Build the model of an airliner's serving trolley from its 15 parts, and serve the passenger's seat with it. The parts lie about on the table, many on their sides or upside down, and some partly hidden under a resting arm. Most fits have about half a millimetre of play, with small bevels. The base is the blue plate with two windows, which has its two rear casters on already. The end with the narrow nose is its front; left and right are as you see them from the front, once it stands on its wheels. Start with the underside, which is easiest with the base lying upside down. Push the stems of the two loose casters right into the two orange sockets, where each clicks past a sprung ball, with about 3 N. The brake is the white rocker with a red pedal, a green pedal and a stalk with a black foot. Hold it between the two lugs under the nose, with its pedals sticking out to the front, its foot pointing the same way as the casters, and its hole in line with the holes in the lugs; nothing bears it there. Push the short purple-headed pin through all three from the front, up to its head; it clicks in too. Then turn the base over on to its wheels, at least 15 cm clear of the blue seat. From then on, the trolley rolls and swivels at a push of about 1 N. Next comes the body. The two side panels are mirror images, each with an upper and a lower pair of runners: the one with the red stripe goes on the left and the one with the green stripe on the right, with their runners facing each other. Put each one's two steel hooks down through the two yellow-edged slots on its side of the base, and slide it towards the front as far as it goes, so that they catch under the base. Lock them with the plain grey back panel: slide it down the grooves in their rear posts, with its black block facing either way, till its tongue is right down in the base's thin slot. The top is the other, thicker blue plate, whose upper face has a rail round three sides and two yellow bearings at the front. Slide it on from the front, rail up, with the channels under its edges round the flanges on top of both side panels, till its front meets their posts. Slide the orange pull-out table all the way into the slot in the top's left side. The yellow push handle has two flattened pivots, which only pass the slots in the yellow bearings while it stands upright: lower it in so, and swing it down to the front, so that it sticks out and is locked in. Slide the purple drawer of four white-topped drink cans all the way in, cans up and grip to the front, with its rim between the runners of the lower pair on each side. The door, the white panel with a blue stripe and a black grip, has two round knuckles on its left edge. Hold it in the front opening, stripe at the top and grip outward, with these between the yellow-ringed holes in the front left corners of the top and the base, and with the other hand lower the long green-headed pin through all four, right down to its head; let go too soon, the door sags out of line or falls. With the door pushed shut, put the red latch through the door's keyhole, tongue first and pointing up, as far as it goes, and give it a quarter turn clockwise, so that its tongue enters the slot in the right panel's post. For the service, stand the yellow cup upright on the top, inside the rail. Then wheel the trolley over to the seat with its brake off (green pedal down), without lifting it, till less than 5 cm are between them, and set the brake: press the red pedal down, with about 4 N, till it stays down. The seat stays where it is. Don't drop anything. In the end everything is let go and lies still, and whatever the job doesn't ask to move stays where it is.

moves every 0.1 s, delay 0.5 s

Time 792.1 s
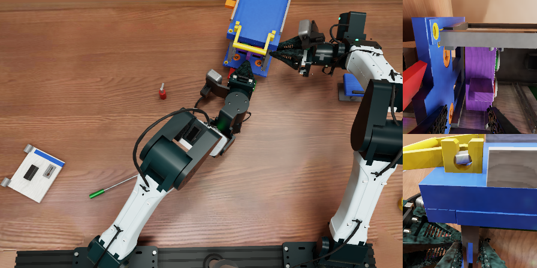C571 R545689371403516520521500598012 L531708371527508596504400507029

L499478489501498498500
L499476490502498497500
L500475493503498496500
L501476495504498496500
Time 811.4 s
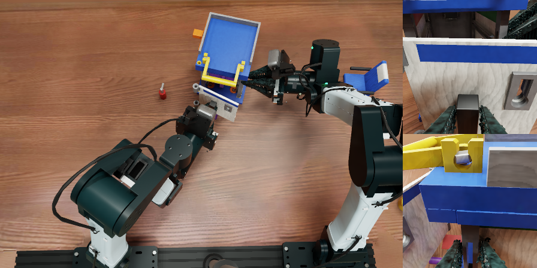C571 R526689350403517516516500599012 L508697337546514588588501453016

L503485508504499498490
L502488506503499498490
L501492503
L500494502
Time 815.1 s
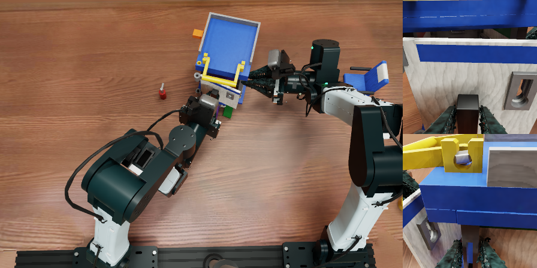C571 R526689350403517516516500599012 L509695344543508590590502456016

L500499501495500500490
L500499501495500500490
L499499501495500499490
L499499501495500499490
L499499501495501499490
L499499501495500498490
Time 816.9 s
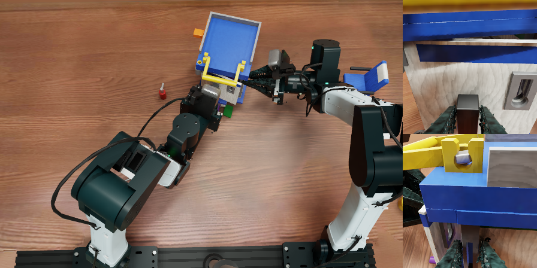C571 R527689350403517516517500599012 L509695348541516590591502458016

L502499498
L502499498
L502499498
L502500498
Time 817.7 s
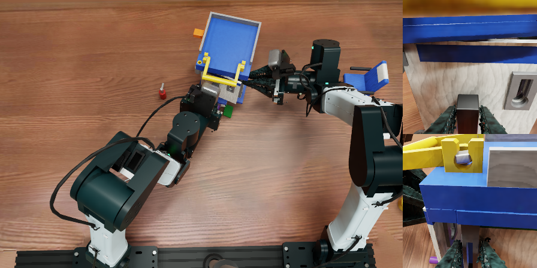C571 R527689350403517516517500599012 L509695349542516589591501458016

hold
hold
hold
hold
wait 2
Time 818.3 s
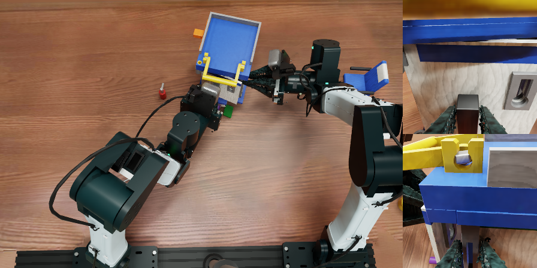C571 R527689350403517516517500599012 L509694348543517589590500457016

R500500500500500500514 L500501499
R500500500500500500514 L501501499
R500500501500500500511 L501501499
hold
R504500501 L501501500
R508499500
R510497501
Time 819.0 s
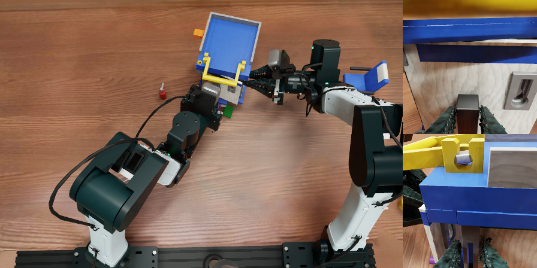C571 R527689350403517516516500599019 L510694348543517589590500456016

R512494503504501500500
R510492504505502500500
R507492504505503500500
R504492503504503500505
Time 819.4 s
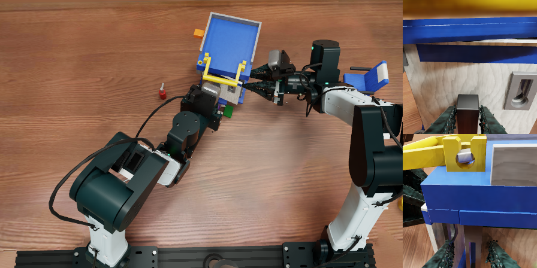C571 R527690350403517515516503599024 L510694348543517589590500456016

R503495499501504500505 L501501501500498500490
R503496497499504499505 L501501502500496500490
R503495498498505499500 L500500503500496500490
R503493500500506499500 L500500504500495500490
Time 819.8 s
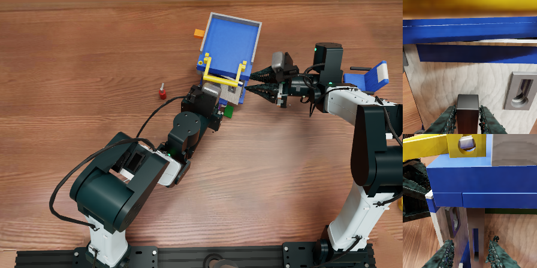C571 R529690349403517516516503599024 L510694348543517589590500456016

R503491500501506498500 L500500505500495500490
R503490500500506498505 L500500506500494500490
R503489500501506498505 L499500506500494500490
R502490501501505499500 L499500506501494499490
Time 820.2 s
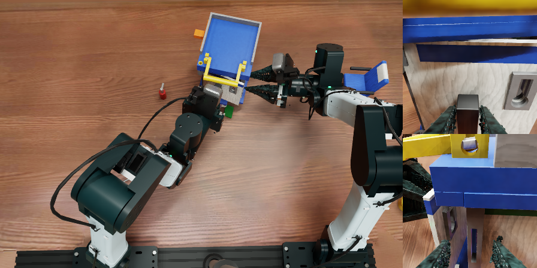C571 R529691349403516517517501598030 L510694347542517589591500458016

R502491501501505499500 L499500507501495499490
R502491501501504499500 L500501507501495500490
R502491501501504499500 L500501507501494500490
R501491502502503499500 L500500507501494500490
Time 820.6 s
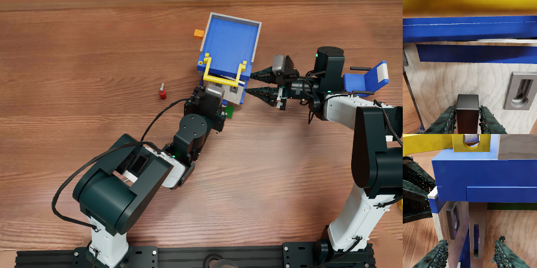C571 R529691349403517520520501598034 L511694348538517591592500461016

R501495501 L500501508500494500490
L500500508500494500490
L500500508501494500490
L500500507501494500490
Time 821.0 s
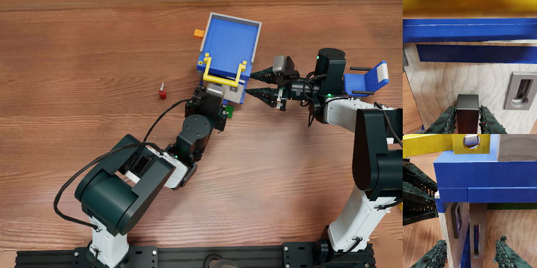C571 R529691348404517522523501597035 L511694348534517592594500465016

L500501507501494500490
L499500507501496500490
L499501507501497500490
L499501506
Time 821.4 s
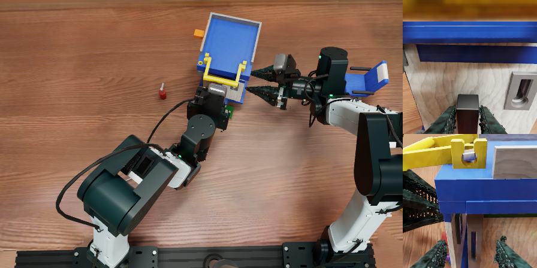C571 R530689349405518525525500597035 L511694348530517594595500469016

L500501506
L500500504
L499501503
hold
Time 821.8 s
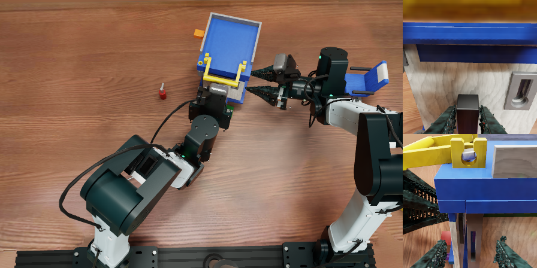C571 R530689349405518525525500597035 L511694349527517595596500473016

hold
hold
hold
R498500501 L501501500499500500506
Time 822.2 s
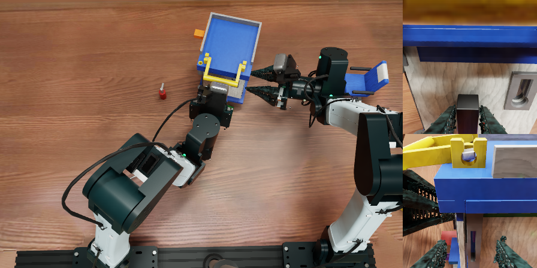C571 R530689349405518525525500597035 L511694350525517595597500474016

R496500501
R494501502 L501500500
R494502502 L501500500500499500500
R492504502
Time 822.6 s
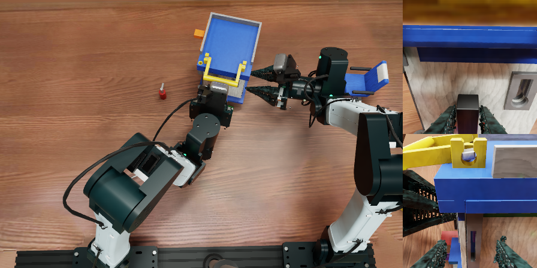C571 R530689349405518525525500597035 L511694350525516595597500474016

R490505502497499500500
R492506502497499500496
R495506502497500500500
R497506503
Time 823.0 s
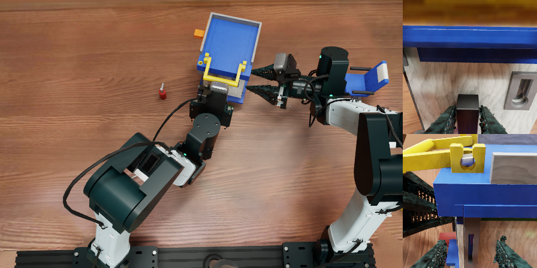C571 R530688349405517525525498597035 L511694350525516595597500475016

R497507503
R497507503
R497507503
R497506503498500499495
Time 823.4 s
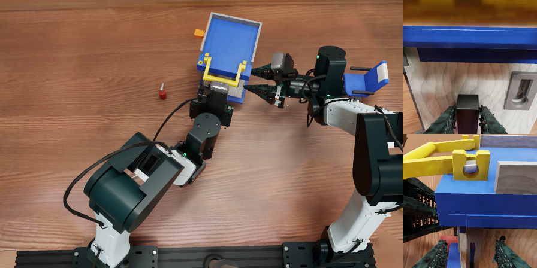C571 R528688349405517525525497597033 L511694350525516596597500475016

R498506503498500499495
R499505503
R499502503
R499499502
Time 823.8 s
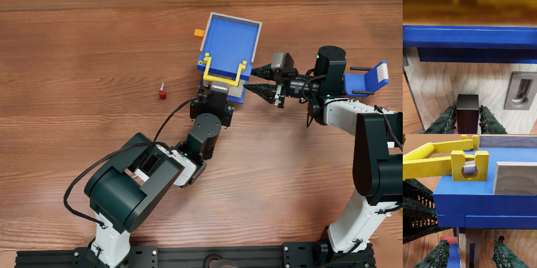C571 R528688350405517525525498597032 L511694350524516596597500475016

hold
hold
hold
hold
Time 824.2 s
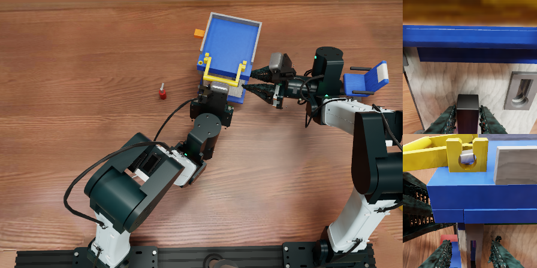C571 R527689350405518525525500597028 L511694350524516596597500475016

hold
hold
R500500500500500501495
R500500500500500501495
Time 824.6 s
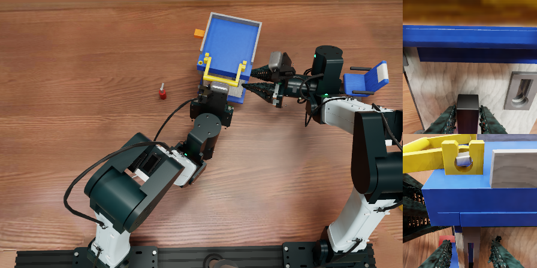C571 R527689350405518525525500597028 L511694350524516596597500475016

R500501499500500500492
R500501499498500500492
R501501499499500500492
R502500501500500500493
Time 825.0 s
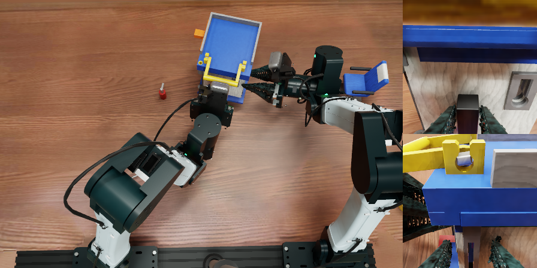C571 R527689350405518525525500597026 L511694350524516596597500475016

R501500501500500500495
R501500501500500500495
R501500501500500500506
hold
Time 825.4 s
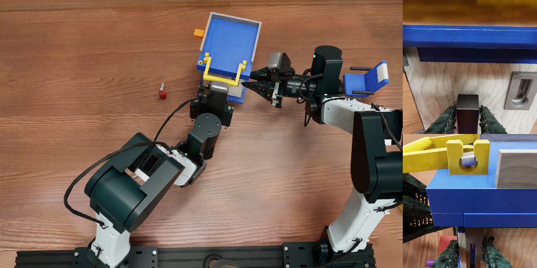C571 R527689350405518524524499597017 L511694351524516596597500476016

hold
hold
L501500499500500500518
L501500499500500500518
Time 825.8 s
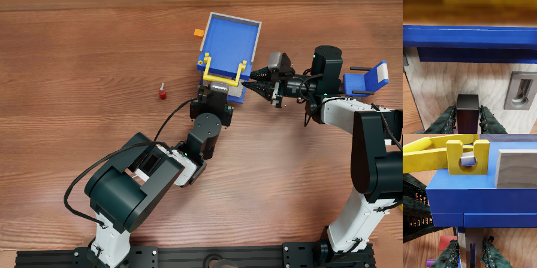C571 R527689350405518524524500597017 L511694351524516596597500476016

L501500499500500500510
hold
hold
hold
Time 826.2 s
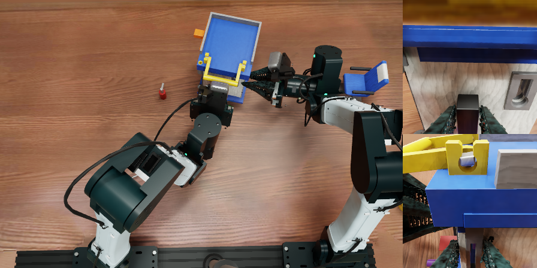C571 R527689350405518524524500597017 L511694351524516596597500476020

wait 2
L498500496
L497499491
L495498484
L492497479
L492491481
L492485485502499498500
L493486487502499498500
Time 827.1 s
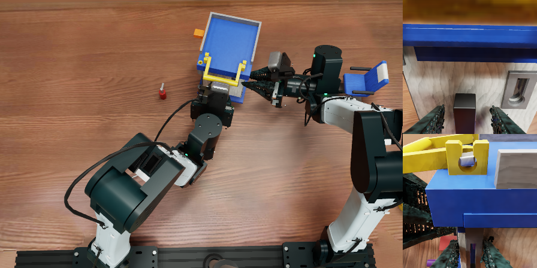C571 R527689350405518524524500597017 L512694350524516596597500476033

L493488487
L493491487
L493491488
L493490489
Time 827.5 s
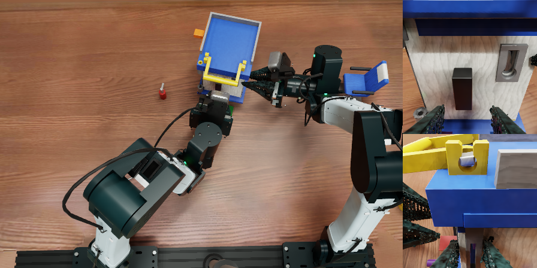C571 R527689350405518524524500597017 L511697345524519595597501475033

L493490489
L494491492
L495491494
L496491496
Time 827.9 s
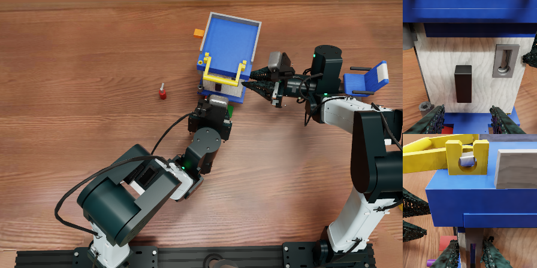C571 R527689350405518524524500597017 L510695341524519595597501475033

L496491496
L496491496
L496491496
L497492498
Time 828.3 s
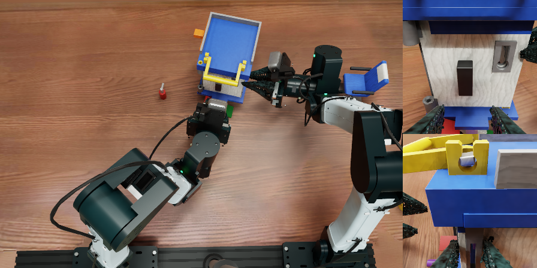C571 R527689350405518524524500597017 L510695339524519595597501476033

L498496499
hold
hold
hold
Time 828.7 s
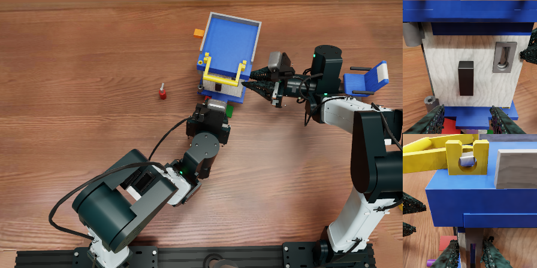C571 R527689350405518524524500597017 L509694339524518595597501476033

hold
hold
L492502495496496494500
L483504490491492489500
